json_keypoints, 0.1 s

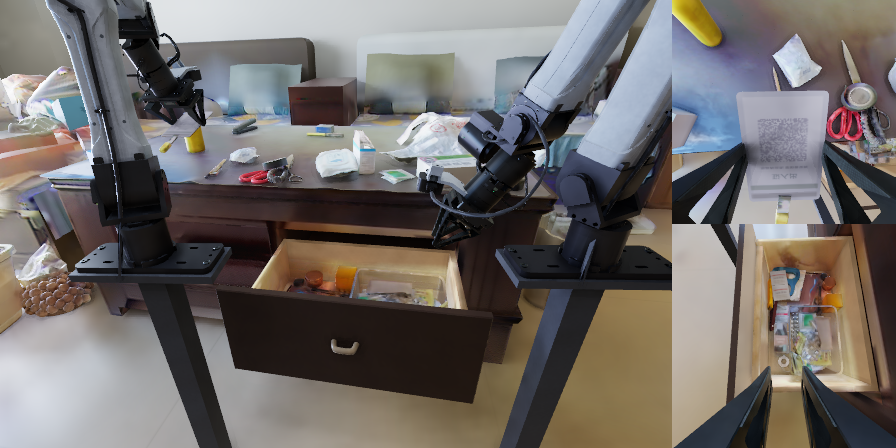R 144 -145 494, 7 56 -82, 99 -13 0, 33. L 408 417 666, 49 -11 -86, -18 -98 2, 77. Camera -408 1 801, 89 7 -45, 6 -100 -3
{"right": {"points": [135.2, -212.9, 593.0, 117.5, -141.9, 494.3, 169.8, -148.8, 494.1]}, "left": {"points": [348.5, 429.8, 769.2, 399.3, 369.2, 666.7, 416.3, 464.9, 664.7]}}

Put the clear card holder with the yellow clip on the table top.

{"right": {"points": [135.2, -212.9, 593.0, 117.1, -141.8, 494.3, 170.0, -148.7, 494.1]}, "left": {"points": [380.7, 463.9, 756.2, 444.0, 417.3, 655.9, 447.1, 503.1, 654.8]}}
